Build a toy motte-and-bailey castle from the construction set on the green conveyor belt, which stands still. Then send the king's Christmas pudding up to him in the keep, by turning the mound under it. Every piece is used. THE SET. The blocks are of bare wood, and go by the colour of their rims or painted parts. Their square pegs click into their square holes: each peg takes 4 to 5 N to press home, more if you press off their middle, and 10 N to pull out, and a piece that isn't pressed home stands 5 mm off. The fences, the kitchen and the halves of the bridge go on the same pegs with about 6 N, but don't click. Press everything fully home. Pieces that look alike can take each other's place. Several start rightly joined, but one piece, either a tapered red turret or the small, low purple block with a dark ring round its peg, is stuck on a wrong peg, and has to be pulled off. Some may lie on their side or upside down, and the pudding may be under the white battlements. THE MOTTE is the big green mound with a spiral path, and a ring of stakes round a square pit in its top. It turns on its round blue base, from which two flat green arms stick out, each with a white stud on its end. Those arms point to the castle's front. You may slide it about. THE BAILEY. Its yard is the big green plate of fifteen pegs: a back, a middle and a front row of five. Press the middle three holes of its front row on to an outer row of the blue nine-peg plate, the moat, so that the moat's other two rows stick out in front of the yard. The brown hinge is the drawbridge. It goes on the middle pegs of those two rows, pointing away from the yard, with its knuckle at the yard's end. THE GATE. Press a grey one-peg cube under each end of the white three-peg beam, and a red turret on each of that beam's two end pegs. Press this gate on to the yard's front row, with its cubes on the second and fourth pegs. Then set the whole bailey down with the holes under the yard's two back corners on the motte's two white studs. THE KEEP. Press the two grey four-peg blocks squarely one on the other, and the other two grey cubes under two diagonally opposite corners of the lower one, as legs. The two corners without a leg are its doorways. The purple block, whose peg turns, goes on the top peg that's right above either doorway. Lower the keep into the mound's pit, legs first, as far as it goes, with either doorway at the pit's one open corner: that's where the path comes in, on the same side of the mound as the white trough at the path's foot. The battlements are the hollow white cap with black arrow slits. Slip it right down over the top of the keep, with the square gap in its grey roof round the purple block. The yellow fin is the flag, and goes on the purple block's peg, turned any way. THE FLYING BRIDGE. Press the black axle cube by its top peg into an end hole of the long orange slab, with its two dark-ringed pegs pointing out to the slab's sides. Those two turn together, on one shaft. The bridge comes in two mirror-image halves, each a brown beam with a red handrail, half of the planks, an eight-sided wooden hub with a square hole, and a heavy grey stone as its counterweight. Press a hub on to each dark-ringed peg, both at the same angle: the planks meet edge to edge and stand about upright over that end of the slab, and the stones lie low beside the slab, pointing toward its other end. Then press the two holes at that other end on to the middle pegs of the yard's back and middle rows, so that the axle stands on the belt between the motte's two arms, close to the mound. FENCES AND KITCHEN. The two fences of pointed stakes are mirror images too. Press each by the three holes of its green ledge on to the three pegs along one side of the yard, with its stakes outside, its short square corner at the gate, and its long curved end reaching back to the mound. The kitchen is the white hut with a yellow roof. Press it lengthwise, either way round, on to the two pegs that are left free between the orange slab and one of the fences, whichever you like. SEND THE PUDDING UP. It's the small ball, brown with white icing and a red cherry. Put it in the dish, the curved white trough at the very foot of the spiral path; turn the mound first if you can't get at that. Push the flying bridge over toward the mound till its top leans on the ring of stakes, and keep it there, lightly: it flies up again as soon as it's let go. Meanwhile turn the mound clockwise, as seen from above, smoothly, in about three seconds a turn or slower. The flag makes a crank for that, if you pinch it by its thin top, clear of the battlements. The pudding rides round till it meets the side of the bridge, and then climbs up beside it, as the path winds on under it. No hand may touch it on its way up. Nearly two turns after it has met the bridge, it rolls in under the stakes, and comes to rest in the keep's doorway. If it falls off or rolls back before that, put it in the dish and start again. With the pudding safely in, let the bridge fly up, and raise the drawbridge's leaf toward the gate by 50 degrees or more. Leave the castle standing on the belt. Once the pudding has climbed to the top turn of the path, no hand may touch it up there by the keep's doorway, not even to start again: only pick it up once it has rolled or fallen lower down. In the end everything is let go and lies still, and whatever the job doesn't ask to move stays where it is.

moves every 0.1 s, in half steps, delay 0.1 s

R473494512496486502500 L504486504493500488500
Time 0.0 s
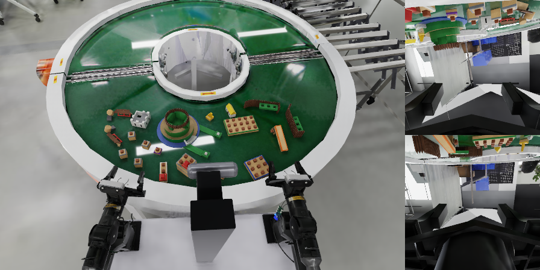C555 R577685349496505600400497496086 L429688341511510599402485513085

R446486525492472502500 L506474508486500473500
R436478530494468506500 L509460513482498461500
R440464529500470508500 L511436515485498455500
R448464525502476504500 L513428519487496455500
R455470521502480500500 L515428521485496455500
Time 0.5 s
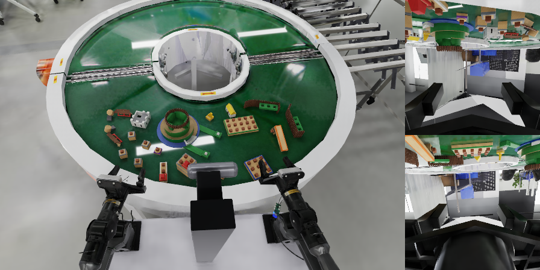C555 R566686354477514596403495478086 L430687343513521597401504512085

R442472525502478498500 L515434523486496459500
R428472528500474500500 L513440523488496461500
R428470526502474500500 L513446519490496467500
R423474524504474500500 L513448519492496469500
R419480523502474502500 L513448521492496469500
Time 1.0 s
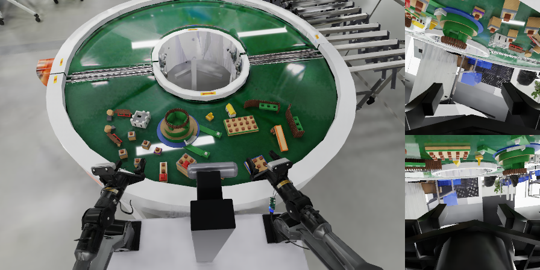C555 R553686358461520590408494461086 L432681346516530594405529507085

R417482521502476502500 L515448523492496469500
R415484517504476502500 L515446525490494469500
R413486513506476500500 L517446525490494469500
R413488511506478500500 L517448525492494471500
R413490507508478500500 L519450525492494471500
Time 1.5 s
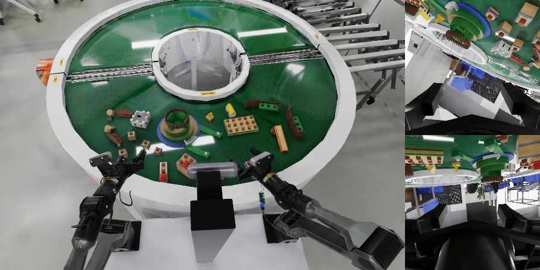C555 R534689361445526579417494444086 L434677351518537591413550497085

R414492503508478502500 L519450525492494471500
R420492501508480502500 L517452525492494473500
R442482501508486504500 L513456519497496482500
R450480499510488505500 L513460517499498486500
R454482497510488507500 L513460515499498488500
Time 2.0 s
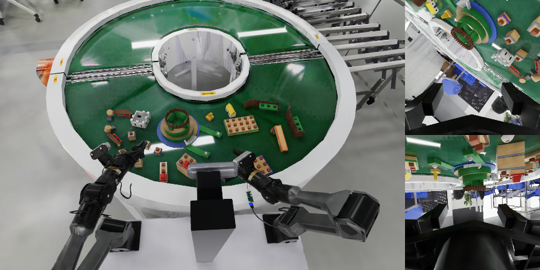C555 R521695360437530571424496435086 L436674354519542589422562487085

R456480497510490507500 L513460515501498488500
R460476498510492507500 L511460513501500488500
R466474500510492507500 L509462511503500490500
R472472502510494507500 L509462511502500492500
R474472501510494509500 L507462510504500492500
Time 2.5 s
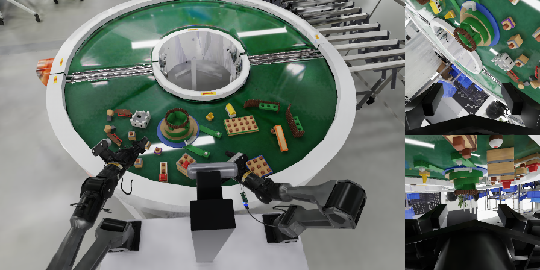C555 R515698359434532568428496431086 L438673356520545587427566483085

R474470499510494509500 L506462508504500492500
R474470499510494509500 L508462508504500494500
R474470501510494509500 L508462508504500494500
R480466503510496509500 L506464506506500496500
R486464503510498509500 L506466502506502498500
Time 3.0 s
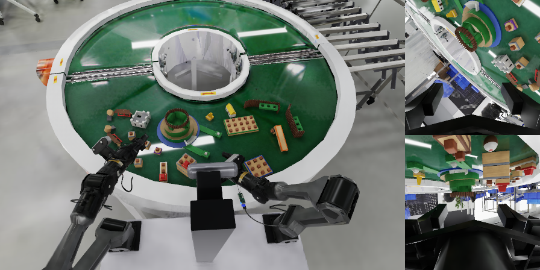C555 R512699358432532566430497429086 L438672357521546586430568480085

R488462503510498509500 L506466502508502498500
R490464503510498509500 L506466502508502498500
R492464504510498509500 L506466502508502498500
R492464504510498509500 L506464502508502498500
R492464504510498509500 L506464502508502498500
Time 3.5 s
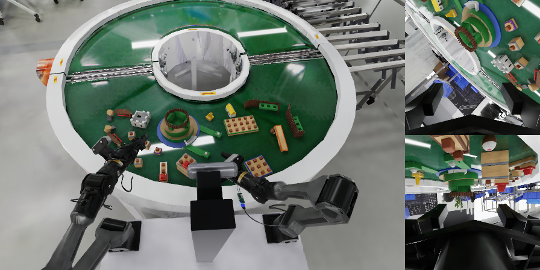C555 R511699358432532566430497429086 L438672357520546586430568480085

R492464504510498509500 L506466502508502498500
R492464504510498509500 L506464502508504498500
R494468504508498508500 L506464502508504498500
R494474502506498506500 L506466502508502498500
R498482502 L504466502508502498500
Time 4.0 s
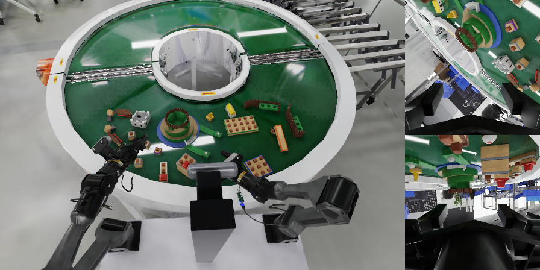C555 R510697359431529566430497428086 L438672357521546586430568481085

R500488502 L504466502508500498500
R500490500 L504466502508502500500
R500492500 L504466502508502498500
R500492500 L504464502508502500500
R500492500 L504464502508502498500
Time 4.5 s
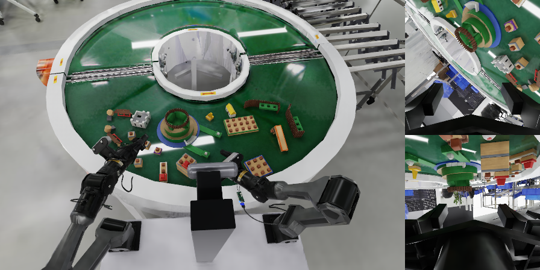C555 R510696359430528566431497428086 L438672357521546586430568480085

R500492500 L504466504508502498500
R500492500 L504466504508502498500
R500494500 L504466502508502498500
R500496500 L504466502508502498500
L504466502508502498500
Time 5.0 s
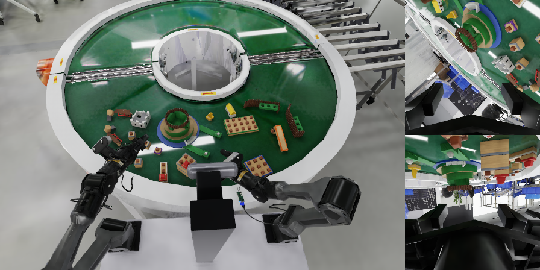C555 R510695359430527566431497428086 L439672357521546586429568481085

L504466502508502498500
L504460498508502498500
L506454494510502497500
L506454496510502497500
L504458498508500498500
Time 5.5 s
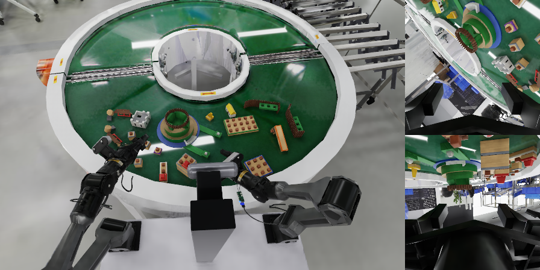C555 R510695359430527566431497428086 L439672357521547586430568480085

L504466502508502498500
L502474506508502498500
L504472506508502500500
L504470504508502498500
L504470504508500498500
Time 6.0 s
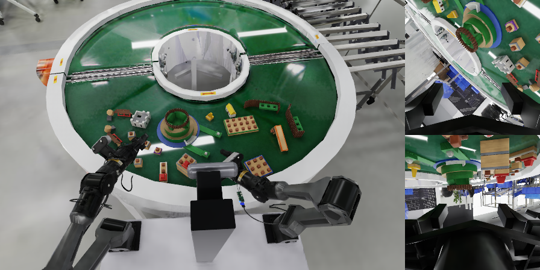C555 R510695359430527566431497428086 L438672357521547586430568480085

L504470504508502500500
L504470504508502498500
L504470504510502501500
L504470504510502499500
L504470504508500498500
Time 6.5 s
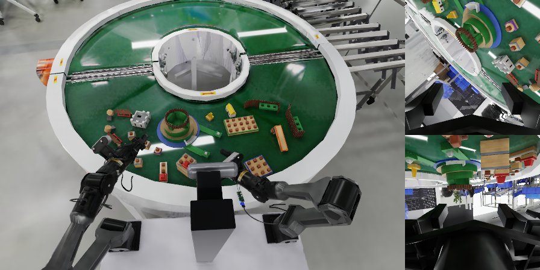C555 R510695359430527566431497428086 L438672357521547586429568481085

L504470502508500498500
L502472502508500498500
L504470502508502498500
L504470502508502498500
L504470502508502498500
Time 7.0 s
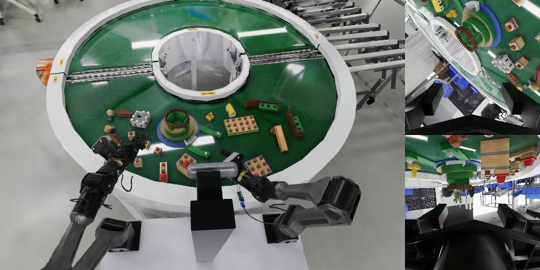C555 R510695359430527566431497428086 L438672357521546586430568480085

L504470502508502498500
L504470502508502498500
L506456502514502499500
L506442502518502497500
L504444502518502497500
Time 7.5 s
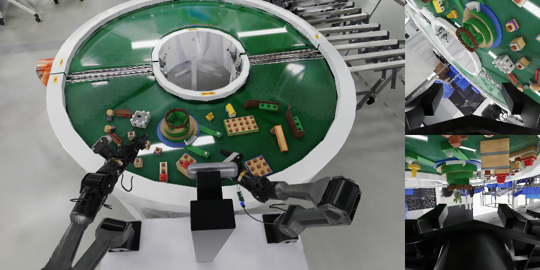C555 R510695359430527566431497428086 L439672357521546586430568481085

L506448502516502499500
L504466502508502498500
L502482502502500498500
L502480502
L502476500
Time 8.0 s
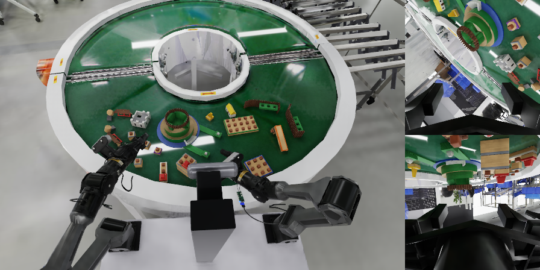C555 R510695359430527566431497428086 L439671358521545587430569481085

L502476502506502498500
L502476502506502498500
L502474500506502498500
L504476500
L504476500
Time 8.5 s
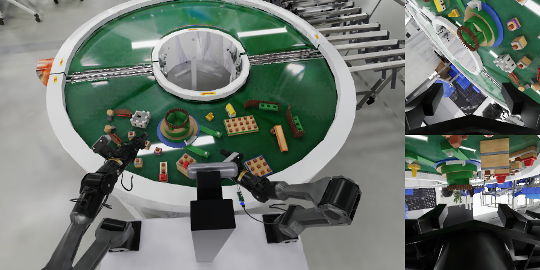C555 R510695359430527566431497428086 L439671358521545587430569482085

L504476500
L502476500
L502476500
L502476500
L502476500
L502476500
R482522493498496496500 L508464508503498490500
R467540486496492492500 L513456515499496482500
R461550484497490490500 L515448519497494478500
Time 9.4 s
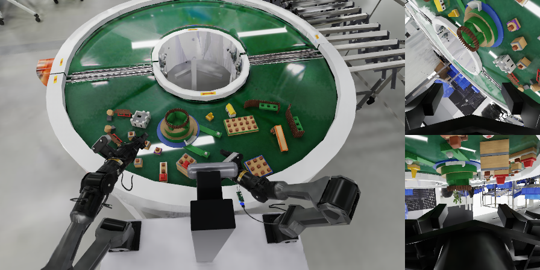C555 R508697358429529564432498426086 L439671358521546586433571478085

R473534490498494494500 L513450515501496482500
R478526495500496496500 L513456513501498486500
R478524495500496496500 L515462513501498488500
R478524495 L515462513499498488500
R480520497500498498500 L513462513501498488500
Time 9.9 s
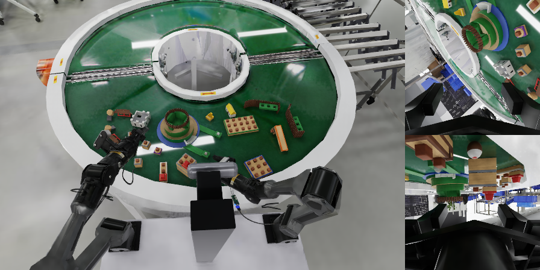C555 R503704356428534560436499423086 L441669361523549584441576472085

R484516497500498498500 L509462511502500492500
R486514499 L512462509502500492500
R488512497502498498500 L512462507503500490500
R488512497 L512464507503500490500
R488512497502498498500 L512462507505500490500
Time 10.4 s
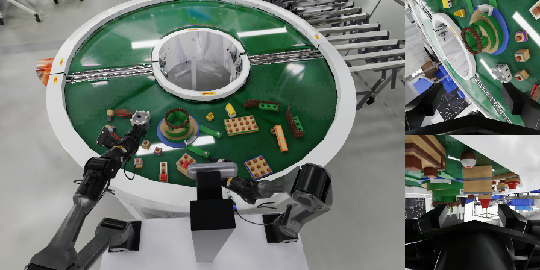C555 R500708355427536558438500422086 L442669364523552582445576467085

R492508498 L510462505506500492500
R496502500 L510462503506502494500
L508462500508502496500
L508462498508502496500
L508464498508502496500
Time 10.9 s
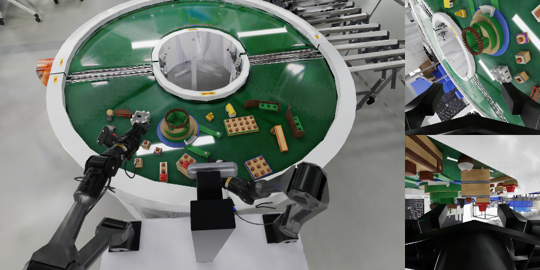C555 R499709355427537557438500421086 L442669364523553582447577465085

L508464498508504496500
L506464498508504498500
L506464498508504498500
L504464498508502498500
L504464500508502498500
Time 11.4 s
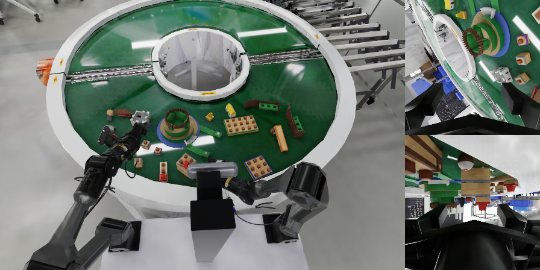C555 R498709355427536558438501421086 L443669364524553582447577466085

L504464500508502496500
L504464500508502498500
L504462500508502498500
L504464498508502498500
L504456494510502499500
L503450490510502499500
L503452490510500499500
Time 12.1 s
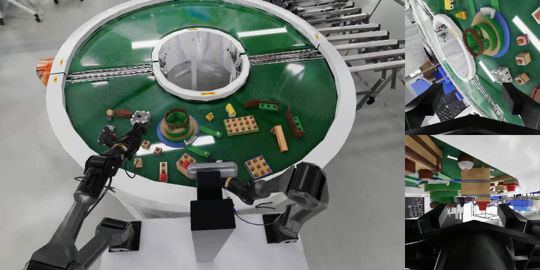C555 R498709355427536558438501421086 L443669364524553581447577465085

L504454492510502499500
L504462498510502497500
L504468502510502499500
L504468502510502497500
L504468502510502497500
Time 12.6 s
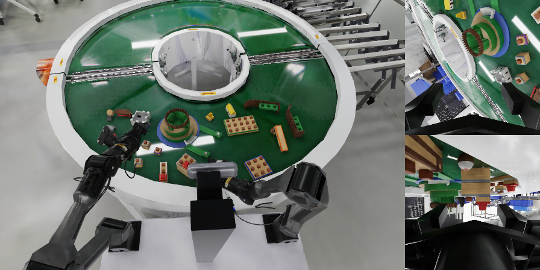C555 R498709355427536558438501421086 L443669364524553581447577465085

L504468502508502498500
L504470500508502498500
L504470500508502498500
L502468500508500498500
L502468500508500498500
L502468500508500498500
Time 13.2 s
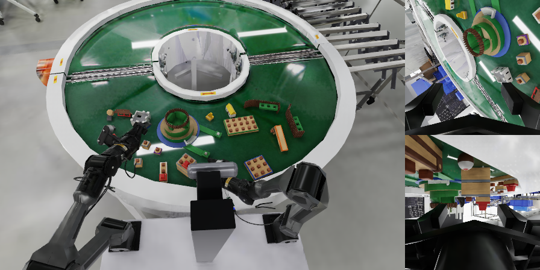C555 R498709355427536558438501421086 L443669364524553582447577465085

L504468500508502498500
L506468500508502496500
L506468500508502498500
L504468500508502498500
L504468500508502496500
L510456497512504497500
L514442493516508497500
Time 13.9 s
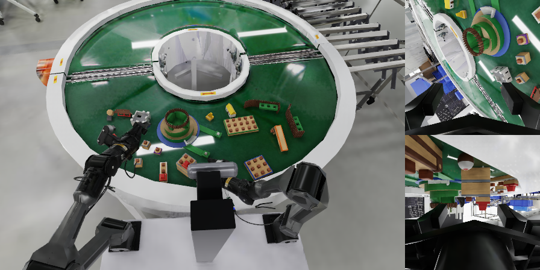C555 R498709355427536558438501421086 L443669364524553581447577465085

L512444495516506497500
L510446495516506497500
L504462498510502497500
L498474502506498498500
L498474502506498498500
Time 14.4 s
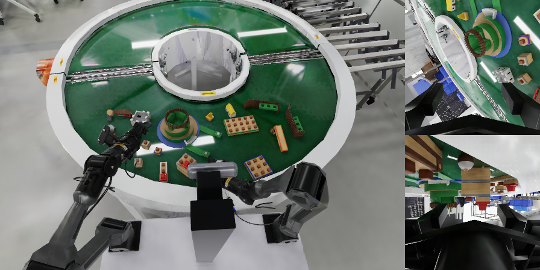C555 R498709355427536558438501421086 L444668364525552581447578466085

L498472500508498498500
L500472500508500498500
L502470500508500498500
L504470500508502498500
L504470500508502498500
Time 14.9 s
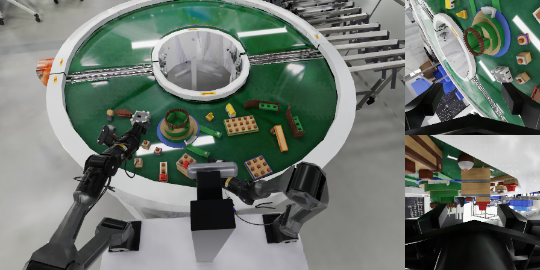C555 R498709355427536558438501421086 L443668364523553582447577465085

L504470500508502498500
L504470500508502496500
L504470500508502496500
L504470498508502498500
L504470500508502498500
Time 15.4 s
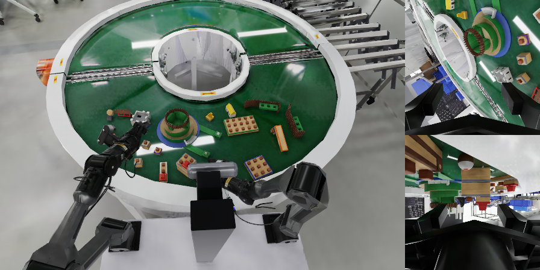C555 R498709355427536558438501422086 L443668364524553581447578466085

L502470500508500498500
L502470500508500498500
L502458498512500497500
L504444496516502497500
L504446496516502497500
L504448496516502497500
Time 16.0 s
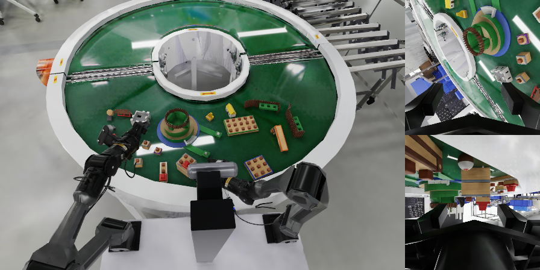C555 R498709355427536558438501422086 L443668364523553582447578465085

L504460498512502497500
L504474500506502498500
L504474500506502498500
L504472498508502498500
L504472498508502498500
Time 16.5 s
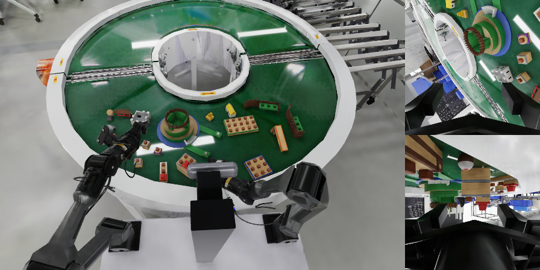C555 R498709355427536558438501422086 L443668364524553582447578465085

L504472498508502498500
L504472498508502498500
L504470500508502498500
L504470500508502498500
L504470498508502498500
L504470498508502498500
L504470500508502498500
L504470500508502498500
L504470500508502498500
L504470498508502498500
R477518513498498498500 L508460504505500490500
R457534524 L513452511503496482500
R448532527500496498500 L515450513501494480500
R463512520 L519460523493492476500
R479496511 L522470531488490473500
R490488507 L528476538484490473500
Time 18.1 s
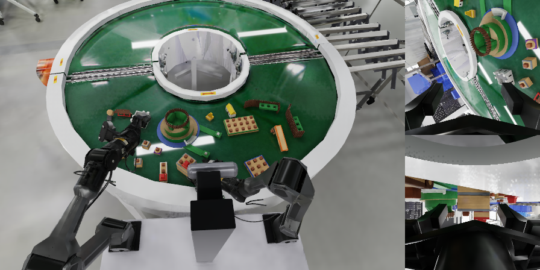C555 R493716358428540556439502421086 L445665368525553581457581460085

R492486506 L530478538482490471500
R494486506 L523478523489494479500
R494486506 L521476517491494479500
R494486506 L521474515491494479500
R494486506 L523472515491492479500
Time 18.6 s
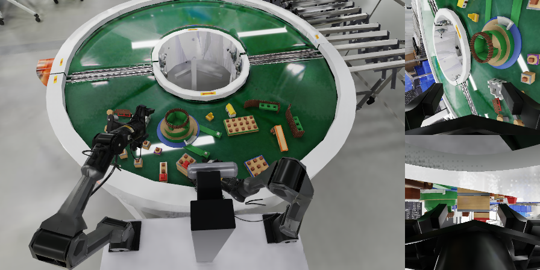C555 R493716358428540556439502421086 L449666375527559576472580447085

R494486506 L520472509495494484500
R494488504 L518470505497496486500
R496490502 L516466505499496488500
R496492502 L516464505499496486500
R496492502 L516462503499496486500
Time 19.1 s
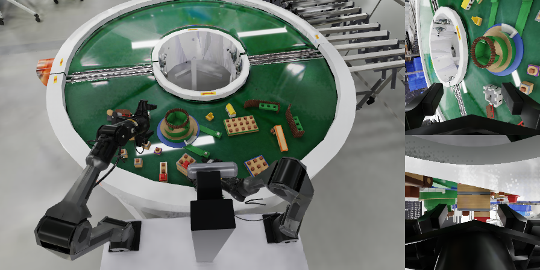C555 R492715358427539556440502420086 L452666379528562573483578440085

R496492502 L516462503499496486500
R496492502 L514464497501498488500
R496492502 L510466493504500492500
R496492502 L509468488504502494500
R496492502 L509466488506502494500
